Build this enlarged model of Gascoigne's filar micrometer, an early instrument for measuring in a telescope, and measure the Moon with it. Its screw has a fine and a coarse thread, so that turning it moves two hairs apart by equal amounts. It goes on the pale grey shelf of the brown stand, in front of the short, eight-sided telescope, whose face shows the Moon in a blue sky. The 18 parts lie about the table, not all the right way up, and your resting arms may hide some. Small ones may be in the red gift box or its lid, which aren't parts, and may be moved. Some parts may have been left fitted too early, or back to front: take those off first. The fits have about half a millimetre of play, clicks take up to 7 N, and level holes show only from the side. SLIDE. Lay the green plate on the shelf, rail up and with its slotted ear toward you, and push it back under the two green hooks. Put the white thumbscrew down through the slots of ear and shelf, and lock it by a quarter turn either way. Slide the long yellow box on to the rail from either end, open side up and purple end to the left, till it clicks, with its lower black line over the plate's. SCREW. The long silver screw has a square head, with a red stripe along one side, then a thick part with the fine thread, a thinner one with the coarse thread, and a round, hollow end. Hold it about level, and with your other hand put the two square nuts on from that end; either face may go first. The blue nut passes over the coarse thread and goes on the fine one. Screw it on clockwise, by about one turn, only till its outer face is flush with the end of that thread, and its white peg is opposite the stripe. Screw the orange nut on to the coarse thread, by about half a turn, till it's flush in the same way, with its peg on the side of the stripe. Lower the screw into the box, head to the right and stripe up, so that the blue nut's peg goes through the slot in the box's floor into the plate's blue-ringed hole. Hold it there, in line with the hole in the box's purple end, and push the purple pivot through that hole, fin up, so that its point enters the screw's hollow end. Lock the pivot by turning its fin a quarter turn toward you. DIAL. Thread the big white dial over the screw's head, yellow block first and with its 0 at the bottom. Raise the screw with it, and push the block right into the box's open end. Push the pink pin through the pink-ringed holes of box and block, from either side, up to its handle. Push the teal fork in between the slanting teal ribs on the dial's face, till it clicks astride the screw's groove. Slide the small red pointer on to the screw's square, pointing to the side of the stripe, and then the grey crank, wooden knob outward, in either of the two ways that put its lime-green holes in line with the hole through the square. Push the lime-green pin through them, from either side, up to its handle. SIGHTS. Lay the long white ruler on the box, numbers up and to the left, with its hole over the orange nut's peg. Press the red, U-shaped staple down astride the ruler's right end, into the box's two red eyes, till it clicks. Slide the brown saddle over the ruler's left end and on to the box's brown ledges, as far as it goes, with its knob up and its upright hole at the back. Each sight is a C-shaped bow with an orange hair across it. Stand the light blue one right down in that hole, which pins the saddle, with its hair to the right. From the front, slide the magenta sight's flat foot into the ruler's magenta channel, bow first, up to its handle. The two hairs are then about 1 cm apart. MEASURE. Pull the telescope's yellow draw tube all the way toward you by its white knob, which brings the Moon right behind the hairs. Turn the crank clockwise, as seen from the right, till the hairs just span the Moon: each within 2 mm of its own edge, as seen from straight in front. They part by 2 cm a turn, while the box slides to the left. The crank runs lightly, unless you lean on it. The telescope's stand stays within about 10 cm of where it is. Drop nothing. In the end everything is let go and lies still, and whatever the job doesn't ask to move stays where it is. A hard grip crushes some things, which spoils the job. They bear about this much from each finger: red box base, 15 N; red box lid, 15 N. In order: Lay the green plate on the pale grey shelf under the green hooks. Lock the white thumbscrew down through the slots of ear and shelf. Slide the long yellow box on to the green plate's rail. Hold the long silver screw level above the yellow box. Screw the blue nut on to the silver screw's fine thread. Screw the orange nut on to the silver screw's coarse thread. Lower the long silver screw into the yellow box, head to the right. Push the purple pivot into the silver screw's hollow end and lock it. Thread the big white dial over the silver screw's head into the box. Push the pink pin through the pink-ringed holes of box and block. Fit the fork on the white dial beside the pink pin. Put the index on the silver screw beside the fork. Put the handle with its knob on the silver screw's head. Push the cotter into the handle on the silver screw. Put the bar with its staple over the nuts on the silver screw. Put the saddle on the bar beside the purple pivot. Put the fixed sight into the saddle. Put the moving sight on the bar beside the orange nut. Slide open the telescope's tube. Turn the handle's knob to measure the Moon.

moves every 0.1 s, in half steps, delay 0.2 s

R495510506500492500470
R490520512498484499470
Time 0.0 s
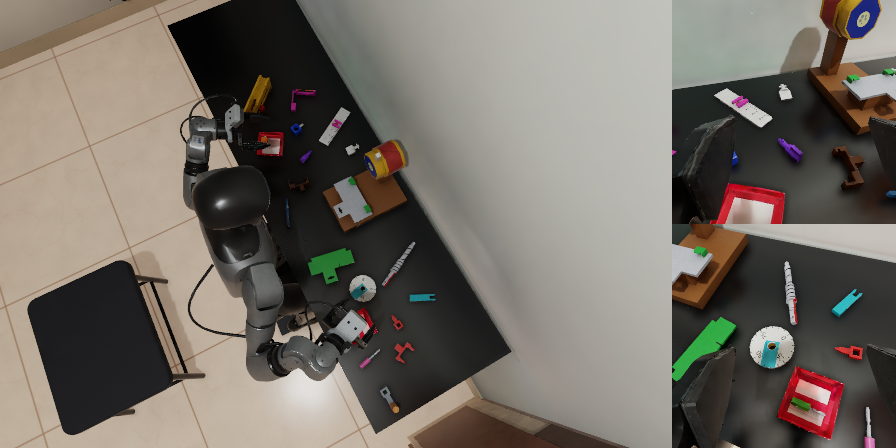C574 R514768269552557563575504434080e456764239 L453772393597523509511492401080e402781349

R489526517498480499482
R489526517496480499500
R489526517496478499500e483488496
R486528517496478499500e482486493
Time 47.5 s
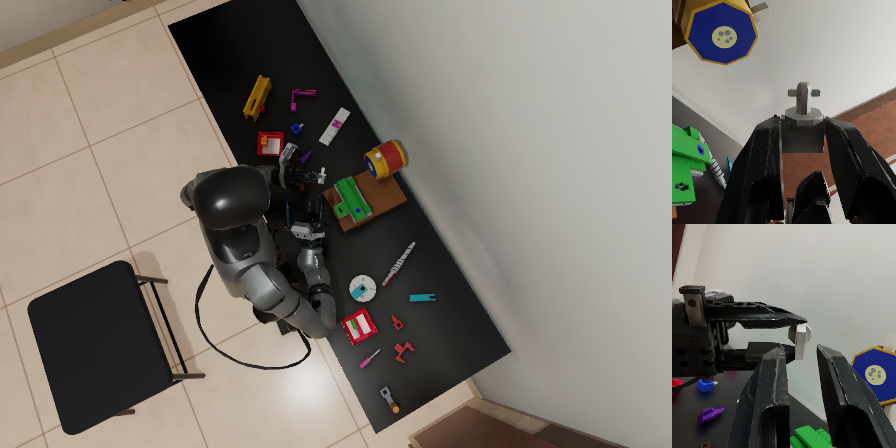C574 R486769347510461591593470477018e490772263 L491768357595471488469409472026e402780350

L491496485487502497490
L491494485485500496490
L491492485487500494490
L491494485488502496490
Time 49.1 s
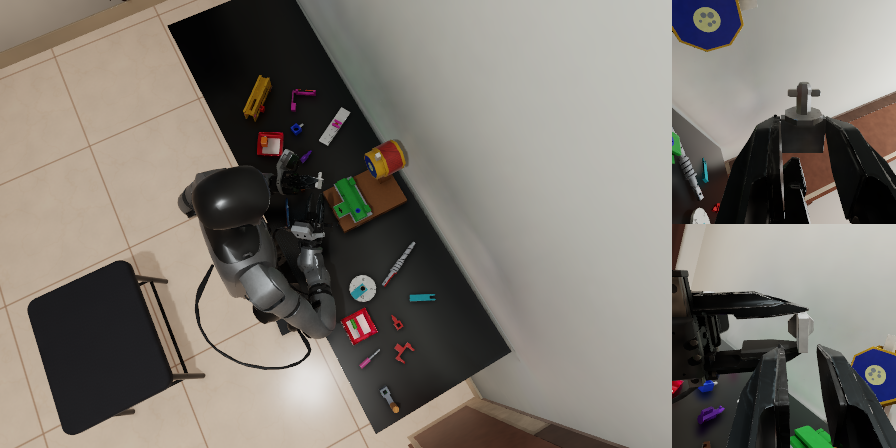C574 R486769347510461591593470477018e490772263 L489766354594466492465408483026e401780345

hold
R501498506
R502496510
R503494513
R503492513
R506494512
R504494511
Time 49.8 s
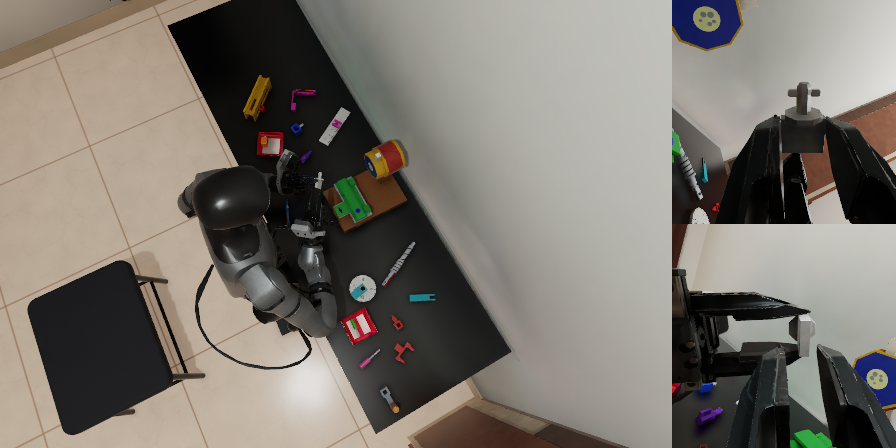C574 R486768348509461592592468478018e490772264 L489766354594466492465408483026e401780345

R504494511
R504496511
R502494510
R502494510
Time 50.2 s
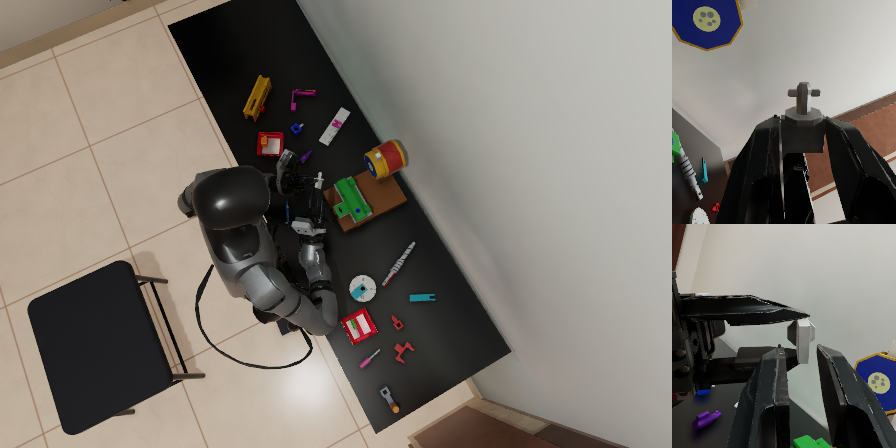C574 R487768349509461592592468478018e491772265 L489766354594466492465408483026e401780345

R502494510
R502494510
R502494510
R502494510
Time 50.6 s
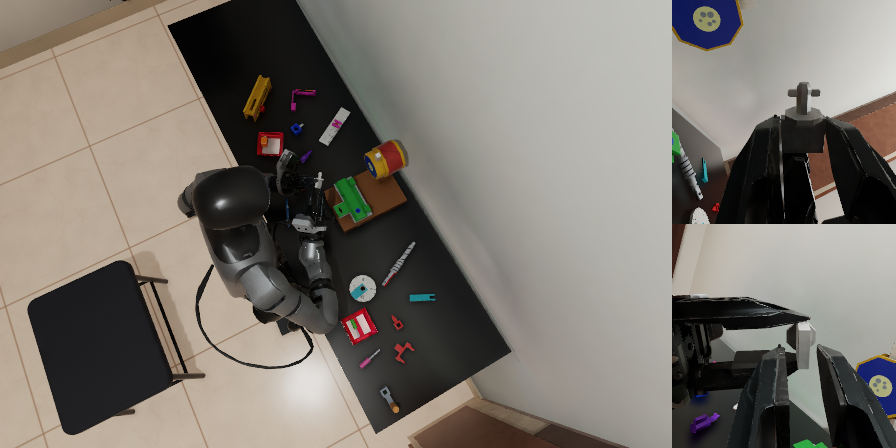C574 R487767351509461592592468478018e491772266 L489766354594466492465408483026e401780345

R503494513
R502494510
R502496507
R502498504
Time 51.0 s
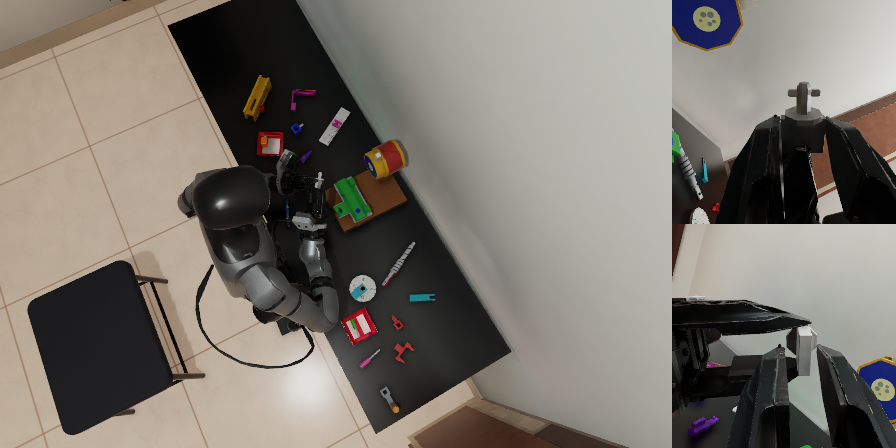C574 R487766352509461592592468478018e491772267 L489766354594466492465408483026e401780345

R502496504
R503498503
R502496501
hold
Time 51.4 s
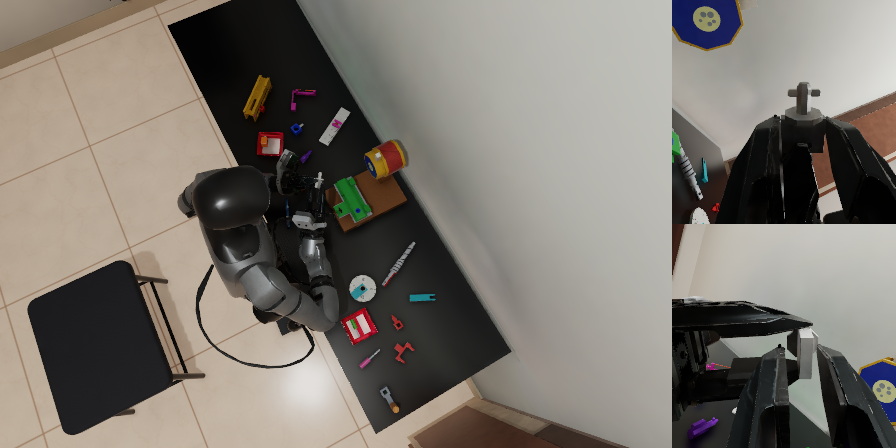C574 R487766353509461592592468477018e492772268 L489766354594466492465408483026e401780345

hold
R500500500500500500482
R500500500498500499482
R499500502498498499493
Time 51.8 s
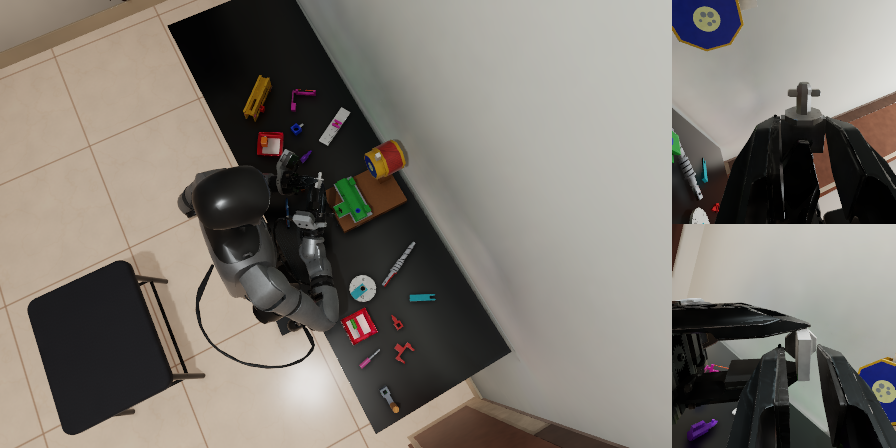C574 R488766353510461592592469477013e492772268 L489766354594466492465408483026e401780345

R497500500500498500494
R498500499500500500494
hold
hold
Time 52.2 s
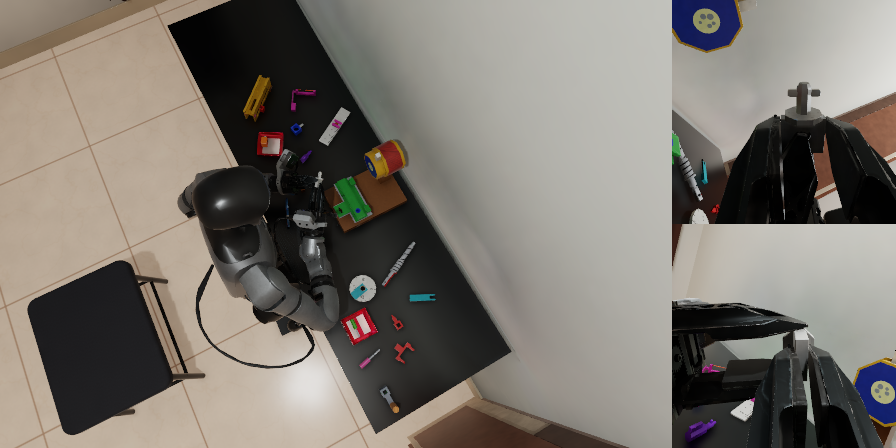C574 R488766353510461592592469477007e492772268 L489766354594465492465408483026e401780345

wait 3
L500500500500502500514
L500500500500500500512
L499500502500500500510
L499500504
hold
hold
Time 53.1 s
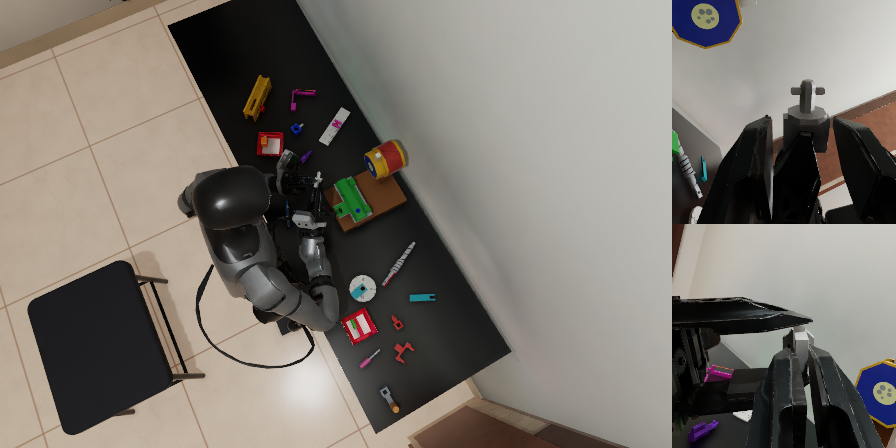C574 R487766353509461592592469478007e492772268 L489766353593466491465408483036e401780345

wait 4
R503502500494498501494 L490504502
R503504500490498500494 L479508504
R504506501484498500494 L472512503
R504504501483498502494 L470512502
R504504501483498502494 L470510502
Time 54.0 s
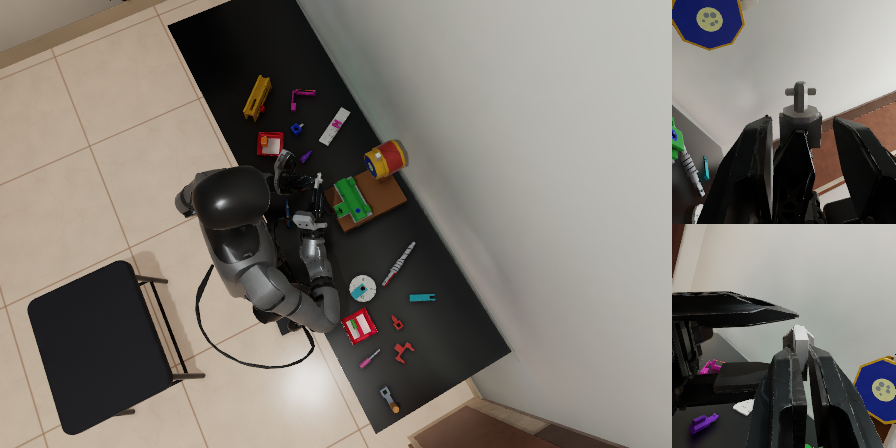C574 R488766353509464593592467479007e492771267 L487767354594466492465408483036e399779345

R503502500486498501494 L473510501
R506508499476496501494 L486514499520504501500
R510512498466494501494 L497518497534508502500
R511514499458494501494 L504524498546510504500
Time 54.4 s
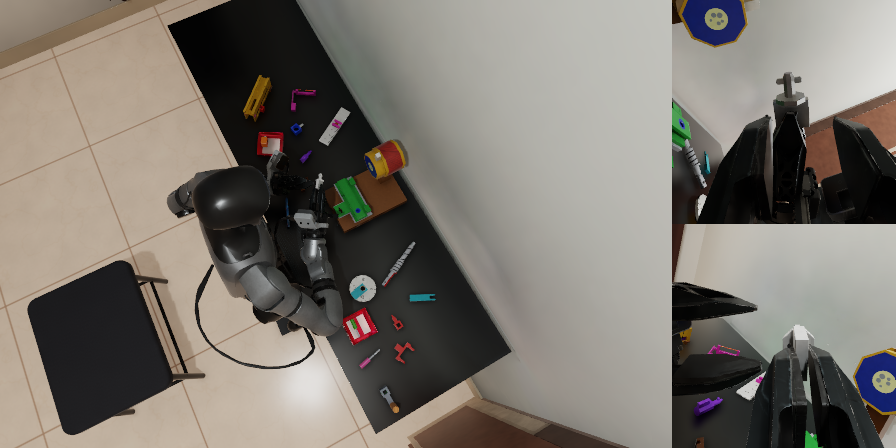C574 R488767352508474596592465483007e495768264 L482768354593465492464408483036e395776344

R508516499453494503494 L506524499546512504500
R508518496453496503494 L506526499546510504500
R509520495453496503494e518456491 L507526501546510504500
R511518493455496502494e517460498 L507526501549510504500
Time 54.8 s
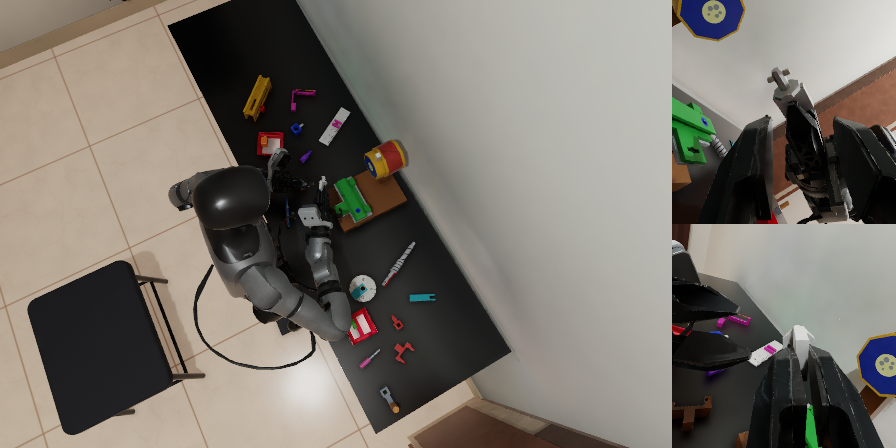C574 R490770352504498600592462495007e499759262 L482772354593470477463414464036e396775350

R512516494455496502494 L509524502549510504500
R513514493453494501494 L507524504549510504500
R513518493453496501494 L507524504547510502500
R516520490452496502494 L507526504549510504500e513502519
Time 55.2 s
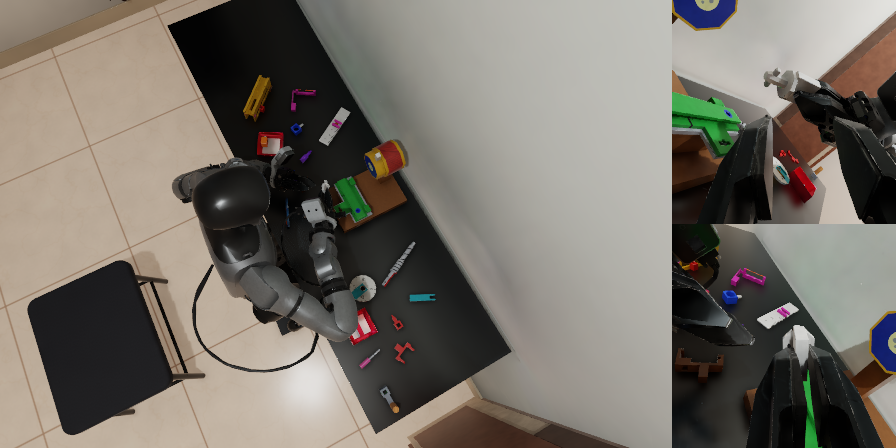C574 R492772351501524597592463508007e503751262 L483776353591480463461426445036e398776355

R516520490453498503494 L507526504547508502500e515502517
R519518490453498503494 L506526505549508504500
R520518491453500501494 L506524505550510502500
R519518490453498501494 L509524505550510502500
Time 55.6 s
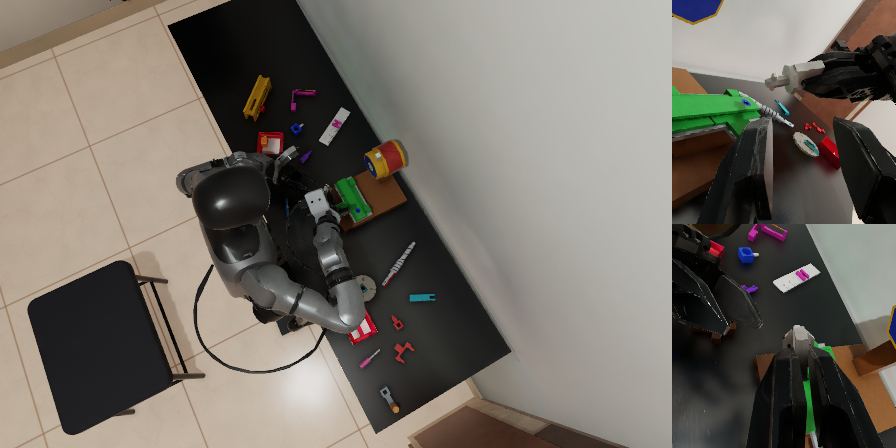C574 R494776350497553585592467523007e507742268 L485780353588494452457445428036e400775360

R519516490455498502494 L510524503548510501500
R522516489455500502494 L509524505547510502500
R522516489452500502494 L509522505548510501500
R522514489453500501494 L509520505548510501500
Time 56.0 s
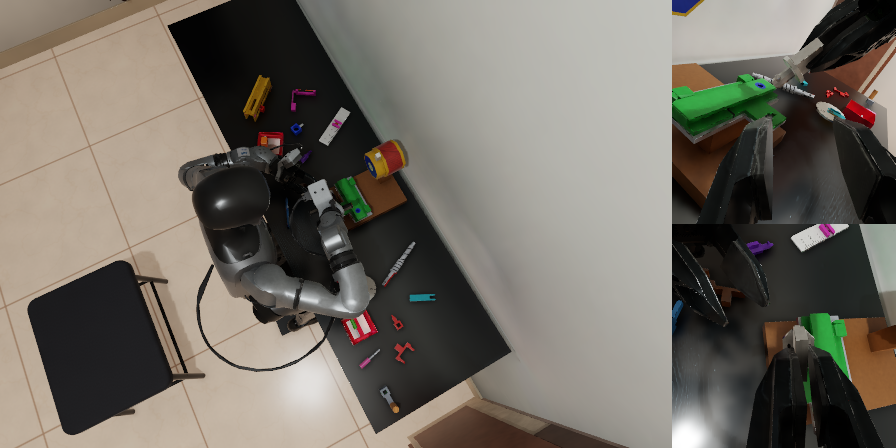C574 R495778348495571570590473534007e509736275 L486784353584508447453463420036e402774364

R523512488455502502494e497478557 L509520505548510501500
R524512489455502502494e494480557 L509520505548510501500
R526506493457502499494 L511520506548510501500
R527498499473504496494 L508514506534506499500
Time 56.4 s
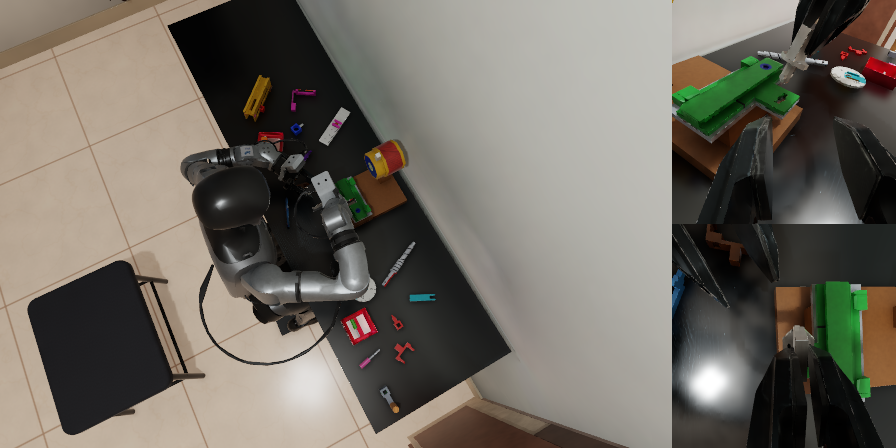C574 R496782346491590543589488544007e509730286 L487788353579526445446487417036e404772368

R525502495473504498494 L505506507518502500500
R523502493470502499494 L505500507507498498500
R521498499477500497494 L505498507
R521500499487504497494 L504498508
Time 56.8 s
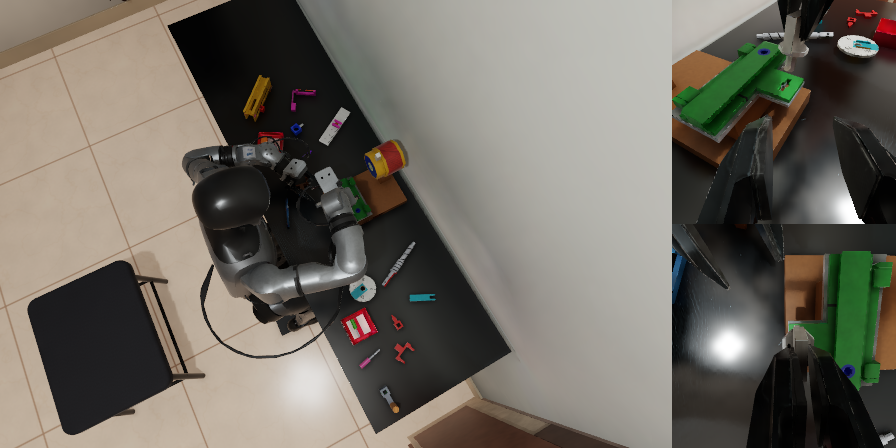C574 R499784345492596527588494547007e508728293 L487790352577533445443498418036e405771370

R516502503494504498494 L504496508
R511500506 L505496507
R511500509 L503498505
R511498509501504498494 L502498504
